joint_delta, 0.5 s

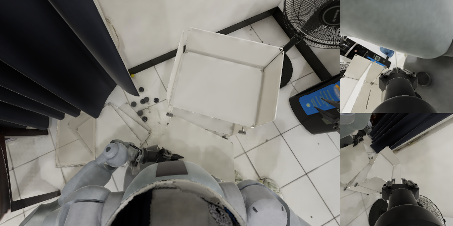R joints -124 39 143 112 45 13 -86, 257 -430 778, 74 51 -44, 56 -9 83, 30. L joints 88 -41 -10 -135 27 -30 44, 125 -48 413, -8 -92 -38, -56 36 -75, 5. Camera 136 5 1243, 24 -1 -97, -4 -100 0

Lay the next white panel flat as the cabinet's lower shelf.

R464510511500511518515500 L487505515501526507478495
